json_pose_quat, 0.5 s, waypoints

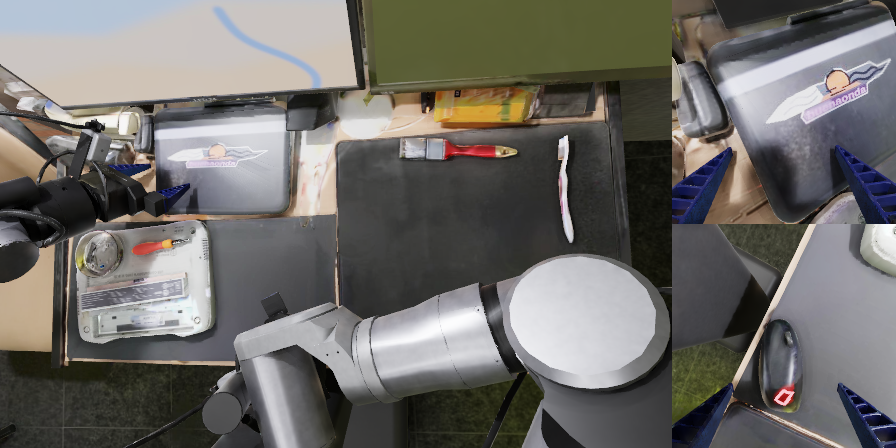R 147 -48 58, -13 24 -96, 88 48 0, 103. L 436 208 39, 47 -41 -78, -41 -88 22, 103. Camera 298 -205 710, 7 14 -99, 1 -99 -14
{"right": {"position": [0.147, -0.048, 0.058], "rotation": [0.121, -0.506, -0.851, -0.071], "gripper": 0.103}, "left": {"position": [0.436, 0.208, 0.039], "rotation": [0.169, 0.929, -0.171, 0.282], "gripper": 0.103}}

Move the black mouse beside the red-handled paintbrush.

{"right": {"position": [0.144, -0.047, 0.057], "rotation": [0.122, -0.504, -0.852, -0.073], "gripper": 0.099}}
